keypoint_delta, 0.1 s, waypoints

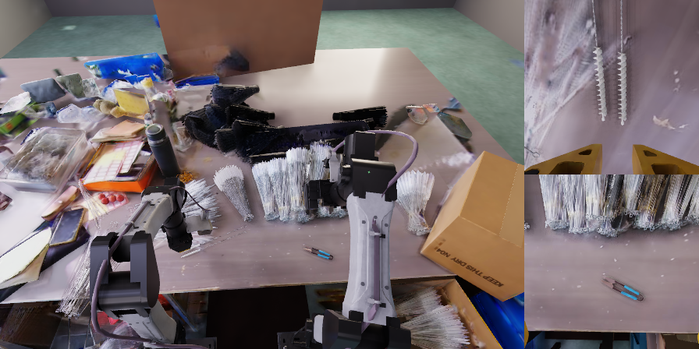R 174 552 403, -5 88 47, 100 2 6, 94. L -250 781 396, 0 100 -1, 40 -1 -92, 15. Camera 854, 0 75 66, 100 0 0

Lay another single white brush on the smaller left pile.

R500500500 L527526504498500503502500495
